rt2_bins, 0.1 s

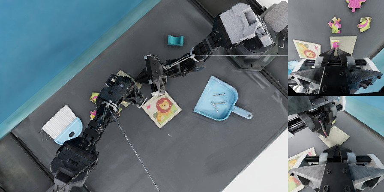R 189 -44 16, 43 73 -52, 86 -51 1, 0. L 172 18 35, 1 -4 -100, 98 21 0, 6. Camera -37 123 1396, 12 -10 -99, -67 -74 0

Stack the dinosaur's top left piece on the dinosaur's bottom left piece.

0 128 128 128 128 128 128 255 127 134 128 129 128 127 255
